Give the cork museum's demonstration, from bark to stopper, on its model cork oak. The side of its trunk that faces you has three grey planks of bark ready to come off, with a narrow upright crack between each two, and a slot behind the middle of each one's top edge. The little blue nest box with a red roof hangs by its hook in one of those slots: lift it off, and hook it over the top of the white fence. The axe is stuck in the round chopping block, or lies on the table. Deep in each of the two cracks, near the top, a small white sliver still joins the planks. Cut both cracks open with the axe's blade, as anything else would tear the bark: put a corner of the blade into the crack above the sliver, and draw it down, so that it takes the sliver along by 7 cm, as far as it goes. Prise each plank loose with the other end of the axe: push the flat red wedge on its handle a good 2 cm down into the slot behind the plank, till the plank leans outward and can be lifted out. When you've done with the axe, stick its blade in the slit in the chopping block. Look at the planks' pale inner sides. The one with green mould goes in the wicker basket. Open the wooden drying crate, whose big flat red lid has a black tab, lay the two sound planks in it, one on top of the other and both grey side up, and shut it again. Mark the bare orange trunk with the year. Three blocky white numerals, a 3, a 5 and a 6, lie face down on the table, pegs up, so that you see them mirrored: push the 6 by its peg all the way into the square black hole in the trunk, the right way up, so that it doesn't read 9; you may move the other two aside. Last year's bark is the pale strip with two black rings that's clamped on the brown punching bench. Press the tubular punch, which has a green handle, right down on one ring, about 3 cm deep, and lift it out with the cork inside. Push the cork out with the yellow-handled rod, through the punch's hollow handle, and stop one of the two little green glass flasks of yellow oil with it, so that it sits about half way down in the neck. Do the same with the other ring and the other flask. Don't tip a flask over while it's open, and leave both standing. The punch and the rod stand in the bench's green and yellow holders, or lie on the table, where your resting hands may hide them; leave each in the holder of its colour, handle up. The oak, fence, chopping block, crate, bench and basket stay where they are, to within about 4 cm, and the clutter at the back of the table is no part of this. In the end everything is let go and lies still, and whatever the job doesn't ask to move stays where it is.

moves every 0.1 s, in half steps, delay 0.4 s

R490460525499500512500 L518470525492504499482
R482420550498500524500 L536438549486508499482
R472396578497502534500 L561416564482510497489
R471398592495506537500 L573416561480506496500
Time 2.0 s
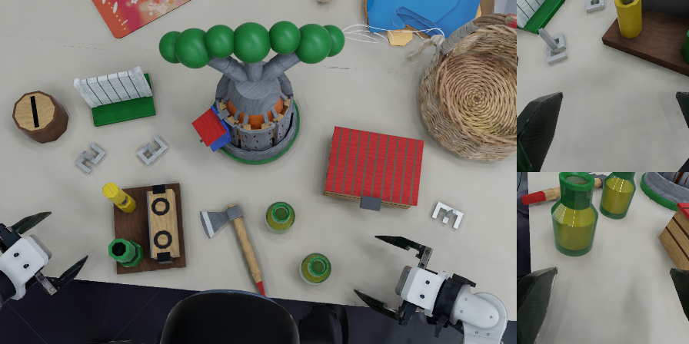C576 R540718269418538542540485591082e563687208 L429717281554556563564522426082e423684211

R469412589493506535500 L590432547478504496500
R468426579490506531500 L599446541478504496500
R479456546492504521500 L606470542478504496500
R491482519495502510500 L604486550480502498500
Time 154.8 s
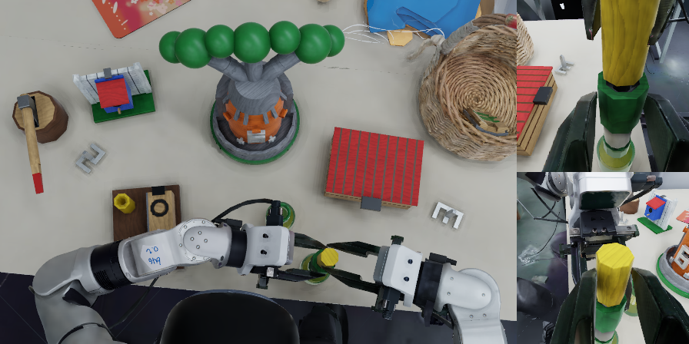C576 R521682268408526528529500596023e568683212 L524694267596527489488499401030e437690260

hold
hold
hold
R500456498
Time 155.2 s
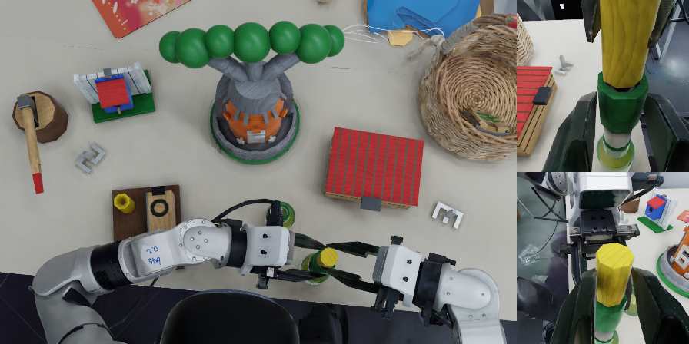C576 R521682268408526528529500596023e568683212 L524694267596527488488499401030e437690260

R502412498
R500378498
R500370498
R502368498498502506490 L500490500
R502368498499502508490 L500476500
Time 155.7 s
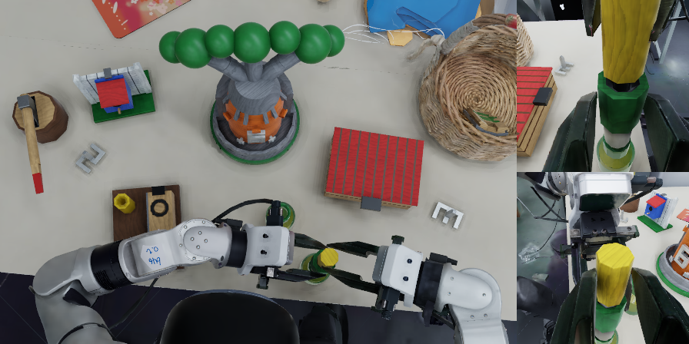C576 R521679268408528528529500596023e569681213 L524693267596526488488500401030e437690260

R517424537499512510490 L500464500
R530482576499522510490 L500458498
R540524599499528508490 L461468521500494498490
R542536603500528502490 L421478542500488498490
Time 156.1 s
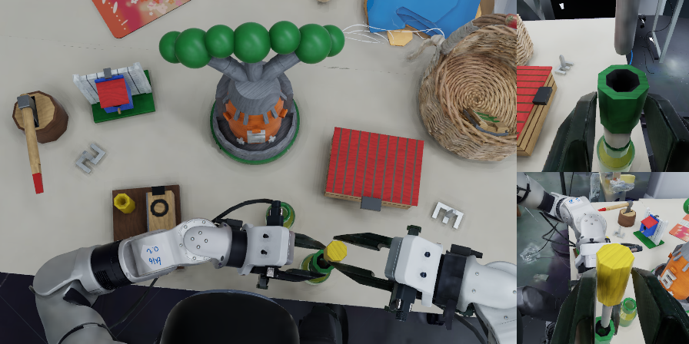C576 R520659268409530528528498596023e575668221 L524693267595528488488499401030e437690260

R529524566502518502490 L392492558502484498490
R517512533502510502490 L392490556504486494490
R507500510e500492496 L392496560506484494490
R504494506e500490496 L388502563508480495490
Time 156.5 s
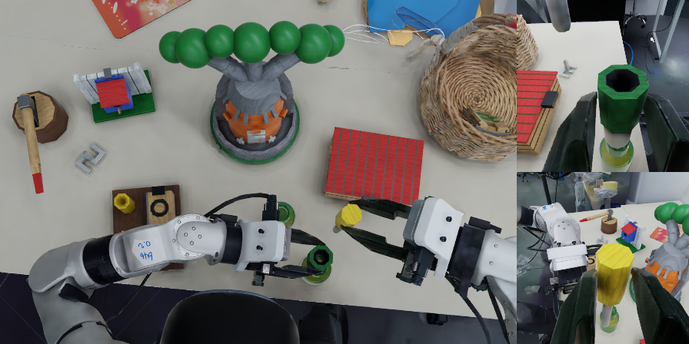C576 R524655279411527537538501592023e576662224 L520689269595529491491499400030e435687260

R504490504 L386504559508480495490
R502484504 L382504559510478497490
R502492502 L380504555510478497490
R500494500 L376508552510476499490
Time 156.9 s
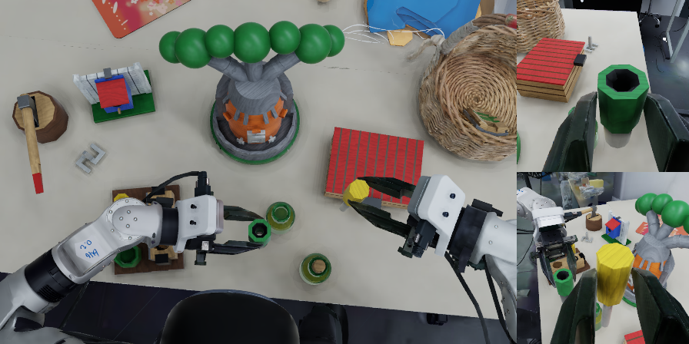C576 R527658285413527542544501590023e576661225 L503691277596529498499496400030e423682250

L391508542510478499490
L405508537508480501490
L436512525508488501490
L459520517504492502490
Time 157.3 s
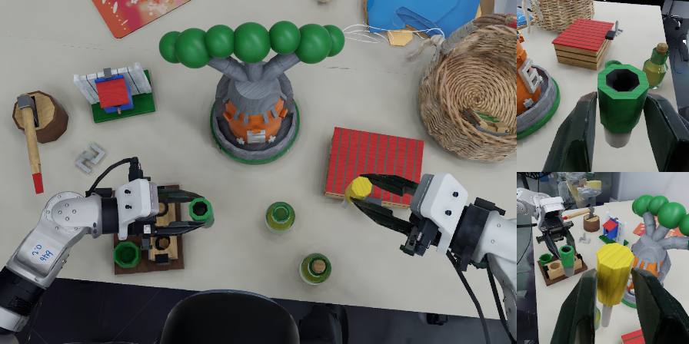C576 R527658285413526543544500590023e576661225 L480695286595527512513496401030e417677239

L481516508
L490506505e504510500
L496496504
L494494506
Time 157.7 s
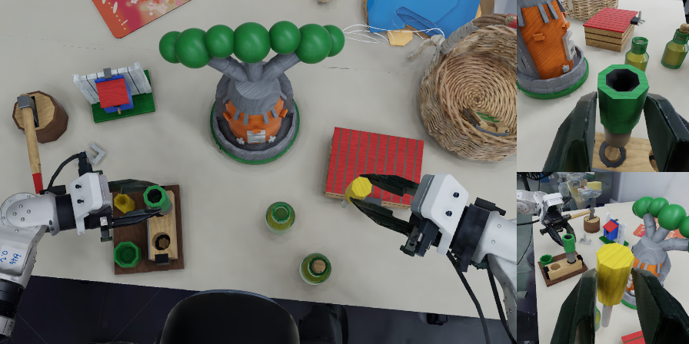C576 R527657285413526543544500590023e576660225 L466698291594527521522498403030e417677236

L496494504
L496492504
L496494504
L498496504
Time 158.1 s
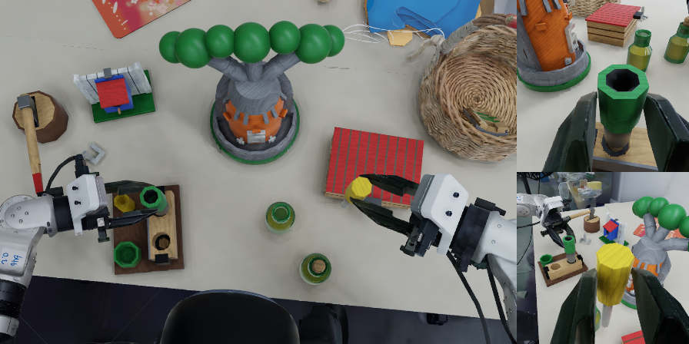C576 R527657285413526543544500590023e576660225 L464701291594527522523498403030e418680236

hold
hold
hold
hold
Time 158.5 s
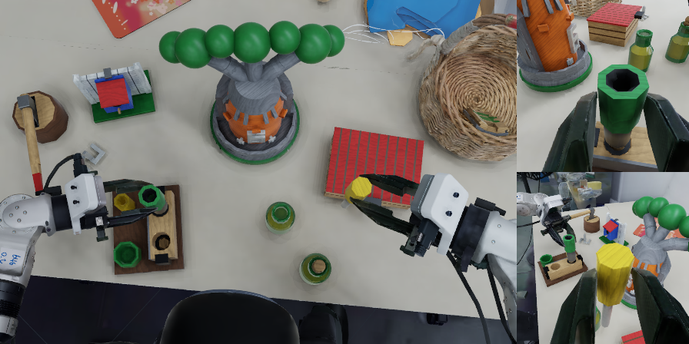C576 R527657285413526543544500590023e576660225 L464700291594527522524499403030e418680236

L498504498
L498508494
L498512494
L500516494502502500490
L500520496
L500522494498502502490
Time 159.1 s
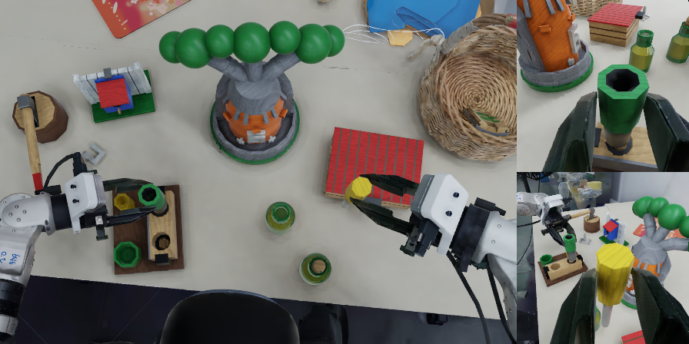C576 R527657285413526543544500590023e576660225 L464700292593528523524499403030e418680236

L500516496
L502520496
L502522496
L502526496
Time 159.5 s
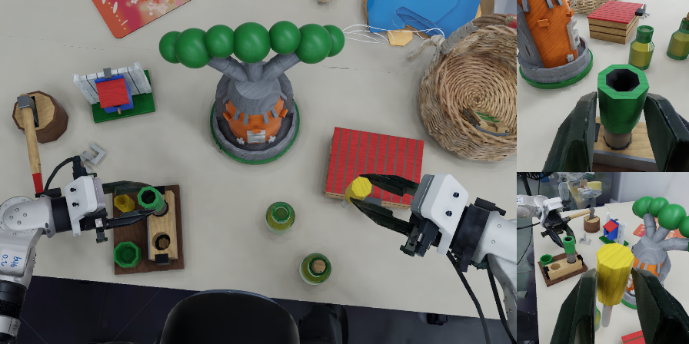C576 R527657285413526543544500590023e576660225 L463702291594527523524500403030e418681235

L500524496
L500526496
L500524496
L502526494
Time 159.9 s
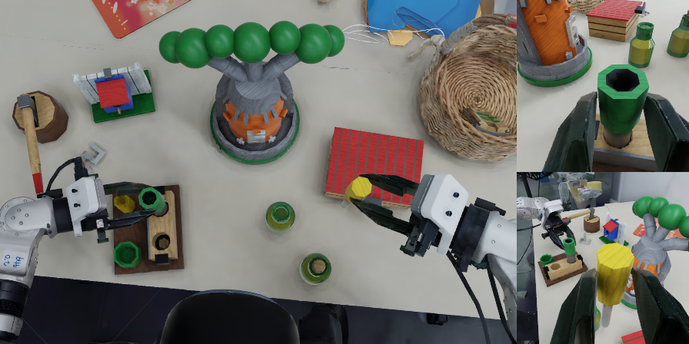C576 R527657285413526543544500590023e576660225 L463703291594527523524500403030e418682236

L502526494
L502526496496500504490
L502522496
L502518494
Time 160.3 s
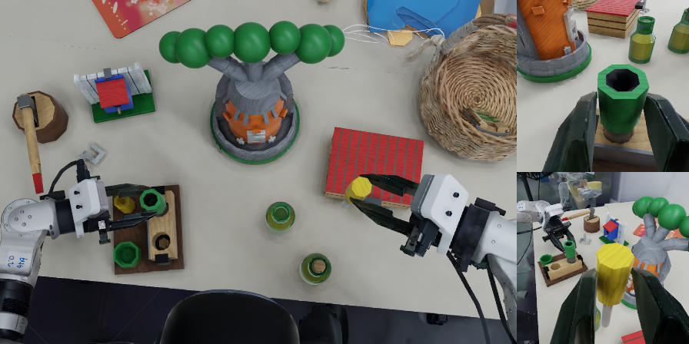C576 R527657285413526543544500590023e576660225 L463706291594527522523500403030e419684236

L500514494
L500512494
L500510494
L500510496
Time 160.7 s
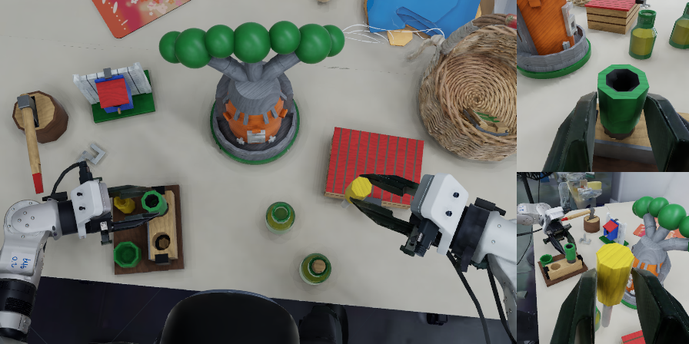C576 R527657285413526543544500590023e576660225 L463708291594527522523500403030e420684236

L500510496
L500510496
L500506496
L500506496
L500486498
L500464500500500500490
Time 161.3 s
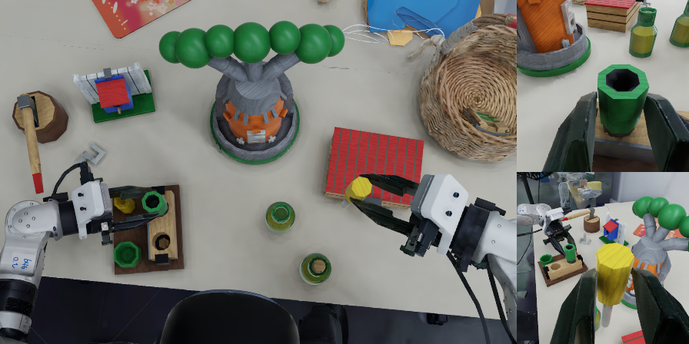C576 R527657285413526543544500590023e576660225 L464709291593528523523500403030e420685236

L500444502
L504428504504502494490
L506420504506502494490
L506420504506502494490
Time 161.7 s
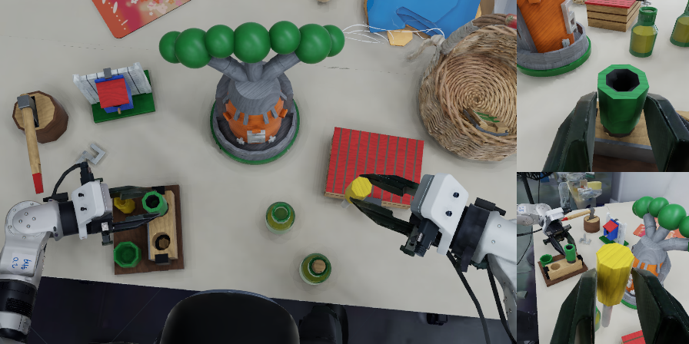C576 R527657285413526543544500590023e576660225 L463709291593529523524500403030e420684236

L548434504506510494490
L590450503505520492490
L618464497503526492490
L620476489500528494490
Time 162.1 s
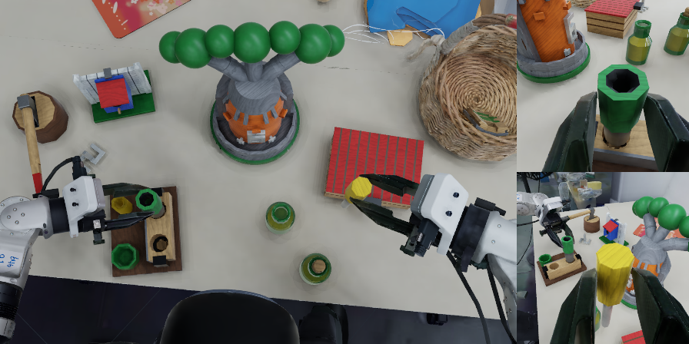C576 R527657285413526543544500590023e576660225 L463701290592531522523498403030e417679236

L619480485500526498490
L619482483500526500490
L617482479498526500490
L617482479498524500490
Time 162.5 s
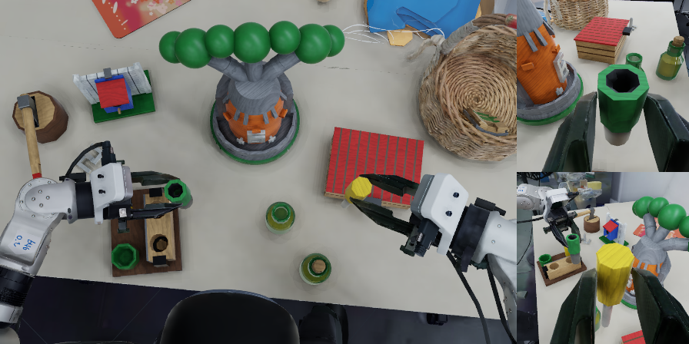C576 R527657285413526543544500590023e576660225 L477693291595528513513500401030e418678242

L599484480500520500490
L583488482500518502490
L549504488502510502490
L526518496
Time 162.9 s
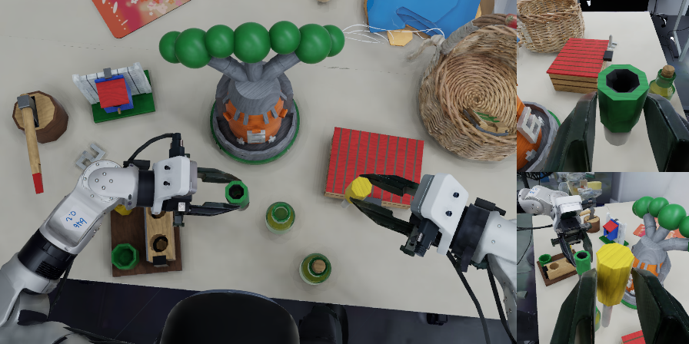C576 R527657285413526543544500590023e576660225 L498689289596527498498500400030e425682254

R456494501500476498490 L508514501
R412488503500452498490 L508496499506502496490
R392510508496444498490 L506484500506504494490
R407550517484454501490 L506484498504504494490
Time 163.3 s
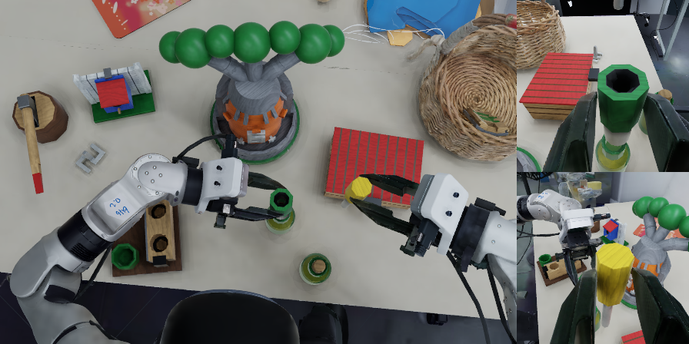C576 R527657285413526543544500590023e576659226 L510690287595529489489498401030e433684262

R445572516476474498490 L506484498504504494490
R483556511483494489490 L508484497504504496490
R502524506493502492490 L506486498504502496490
R500508502 L504488498
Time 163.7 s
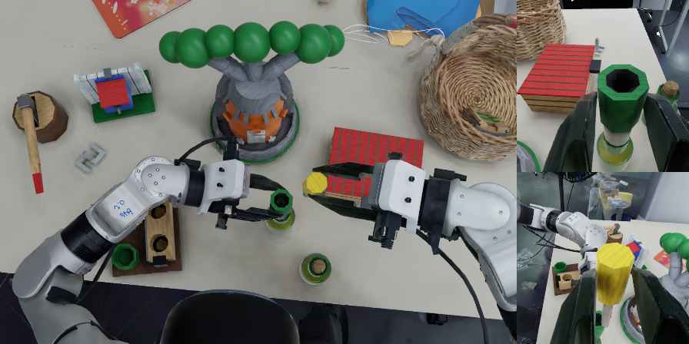C576 R512651285405524519518492598023e575652235 L510693287595530490490498400030e433685261

L502492498
L502494500
L500496500
hold
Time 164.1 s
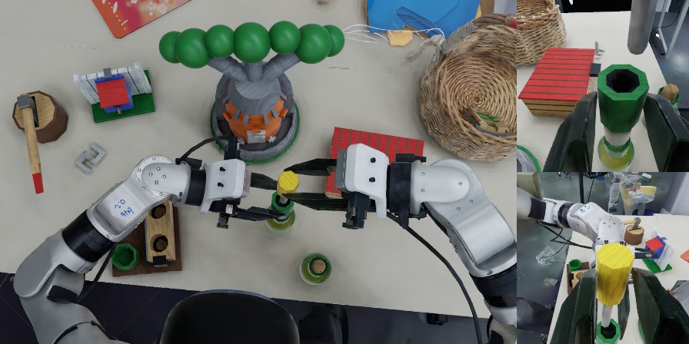C576 R507659287404527510511501599023e573657244 L511692287595529489489499401030e433685261

hold
hold
hold
hold
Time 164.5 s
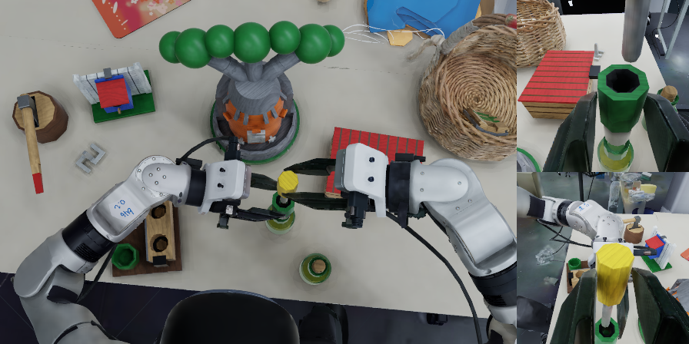C576 R507659287405528511511500599023e573657244 L511691287595528489489500401030e433685261

R500514502 L500508500502500504490
R502530504 L498516500503500508490
R502554502 L498520500503500508490
R500568500 L498520500502500506490
R498576498 L500514500
R498576500 L500510500
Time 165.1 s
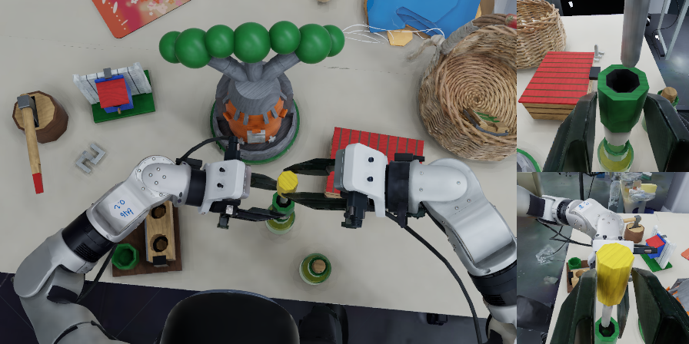C576 R507661287405528510511501599023e573658244 L511691287595528489489500401030e433685261

R498560498 L498510500
R498544498 L498508502
R498532500 L498508502
R498534500 L498506502
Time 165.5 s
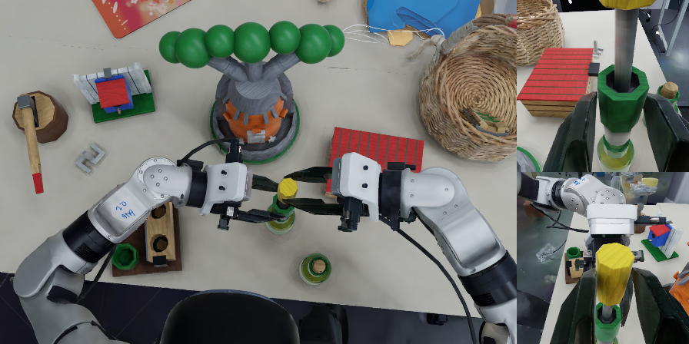C576 R508673287404527510511502599023e573664242 L511692287595530489488501401030e433685261

R500522498 L500506500
R500510498 L500504500
hold
hold
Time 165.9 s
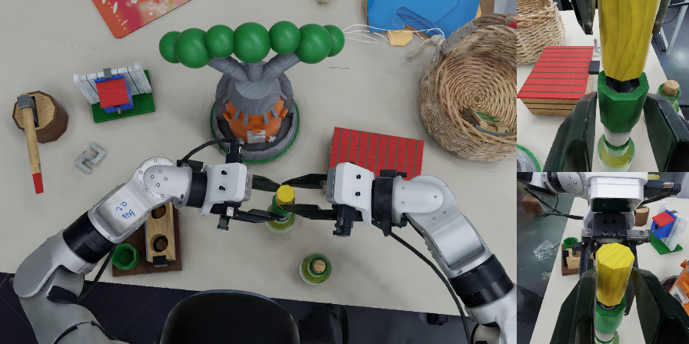C576 R507681288404528510511501599023e572668241 L511693287595530490489501401030e433685261

hold
hold
R500456498
R500412498
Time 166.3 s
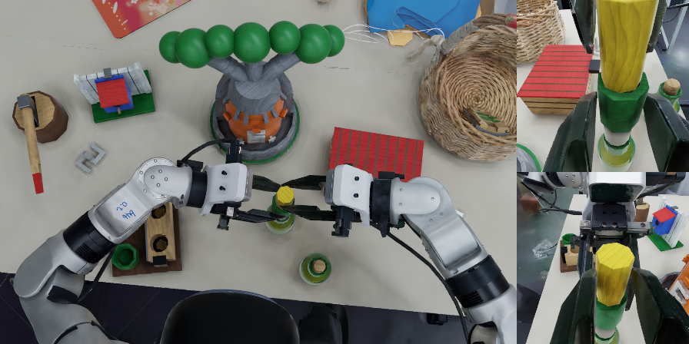C576 R507683288405528511511501599023e572670241 L511693287595531490489501401030e433685261

R498376498
R498368498
R500370498 L500488500
R502374498 L500476500
R504424498494504502490 L500464500
R504468500492504503490 L500456500
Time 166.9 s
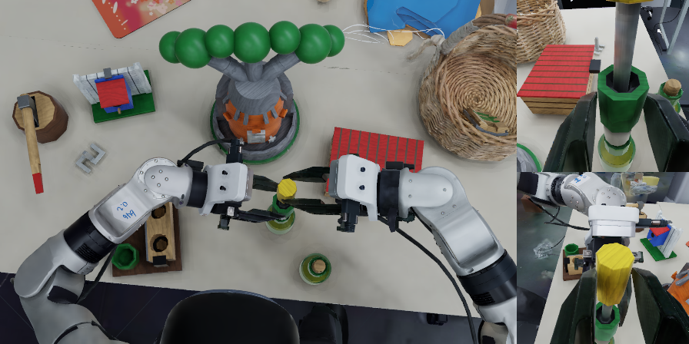C576 R507669287405529510510499599023e573662243 L511693287595531490489501401030e433685261

R467522511494504502490 L456468497500482496490
R429546519 L411480497502464494490
R401564522 L383492491503452492490
R400570524500504498490 L389486486509452487490
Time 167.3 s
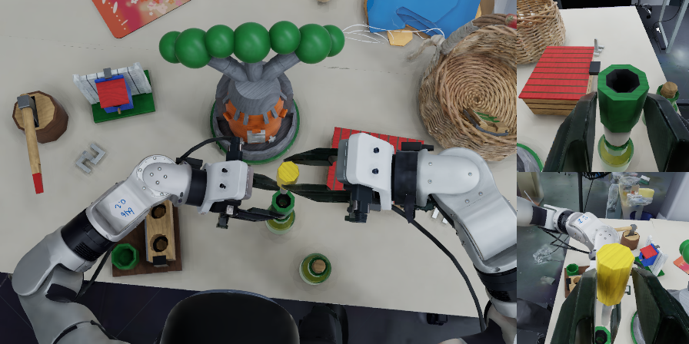C576 R507651287405529511511498599023e571655248 L510691287594532490489500401030e432683260

R400570524502508498490 L389486486513448489490
R399572520502510498490 L389484490515446491490
R397568516504510498490 L389480490519444492490e499480356
R397568514504510498490 L385482489520442496490e521492358
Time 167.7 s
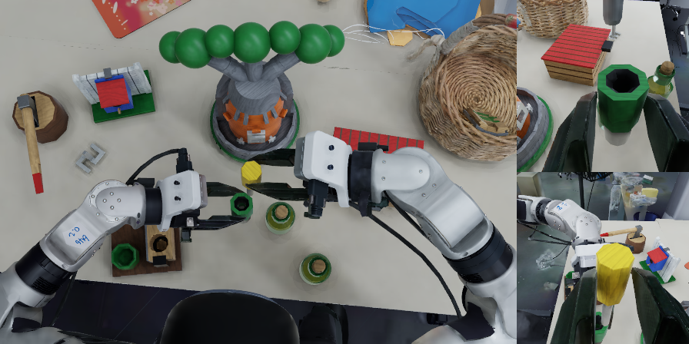C576 R494658290404527510511501599023e567660254 L494693286594533510512496401030e421680247

R397568512504512498490 L382498481514438505490
R396568510502514498490 L385510469509440507490
R400566506502514496490 L407520467505446508490
R404564503502516496490 L427528467501452508490
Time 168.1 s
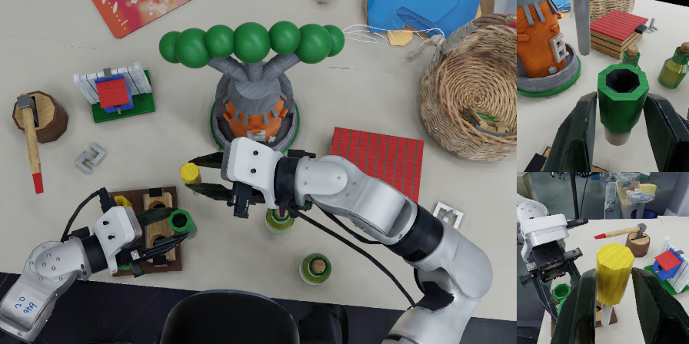C576 R478669292405527513515502599023e558669262 L476695282588530538541494409030e416674223

R418556502504514496490 L460522479498472506490
R428548501504512498490 L483512489498488502490
R458528503504508498490 L500506494
R480512502 L500506494
